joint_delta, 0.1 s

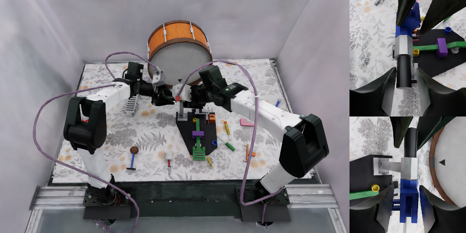R joints 34 95 74 -23 -20 -58, 363 -24 175, 37 66 -65, 87 -1 49, 39. L joints -15 111 78 -17 71 49, 380 48 153, -4 -97 -25, -100 5 -1, 32. Camera -126 23 853, 51 2 -86, 0 -100 -2

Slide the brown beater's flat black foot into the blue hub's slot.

R493490502488494493499 L510499504478506519499
